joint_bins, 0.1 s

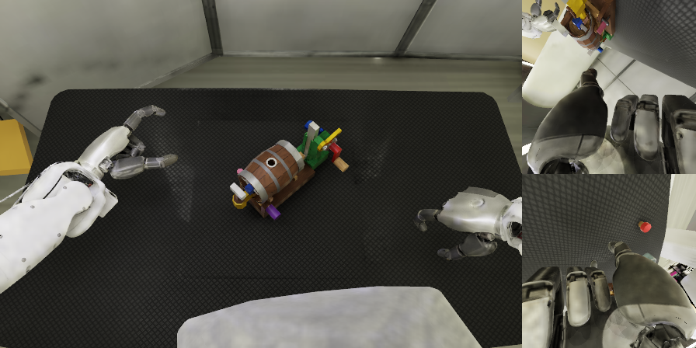R joints 110 -80 -41 107 -111 13 14, 367 -293 81, -14 7 -99, -91 -40 10, 44, tips -44 -71 201, -41 -122 201, -18 -77 99, 1 -78 93, 19 -85 82. L joints 67 -62 -2 78 -54 -15 19, 545 252 149, 29 -82 -50, 95 32 2, 93, tips -63 48 198, -64 156 197, -21 74 101, -1 77 95, 18 83 84. Camera 176 52 786, 42 0 -91, 1 -100 0

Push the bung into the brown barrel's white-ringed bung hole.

113 113 135 134 129 120 131 114 128 128 128 128 128 128 128 128 128 128 128 128 128 128 128 128 128 128 128 128 128 128 253 128 128 128 128 128 128 128 128 128 128 128 128 128 128 128
